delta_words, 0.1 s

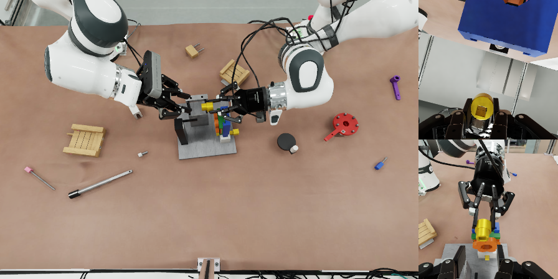R -81 603 341, 76 64 9, 12 0 -99, 46. L -2 642 350, -98 20 -4, 9 26 -96, 32. Camera 932, -2 94 34, 100 2 0

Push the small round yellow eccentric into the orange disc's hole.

R right 0 tipaway 0 open 1 L left 2 up 2 near 2 ccw 2 tipleft 2 close 32
